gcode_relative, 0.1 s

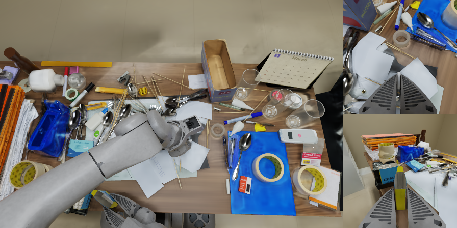R 381 125 48, 44 77 -47, 86 -50 0, 30. L 587 -119 22, 15 -31 -94, -90 -44 1, 7. Camera 404 -78 812, 34 2 -94, 3 -100 -1

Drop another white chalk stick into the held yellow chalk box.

T1 G91 G1 X0.0 Y0.0 Z0.0 A0.0 B0.0 C0.0 S28.4
T2 G91 G1 X0.7 Y1.9 Z1.0 A0.0 B0.1 C0.2 S3.4
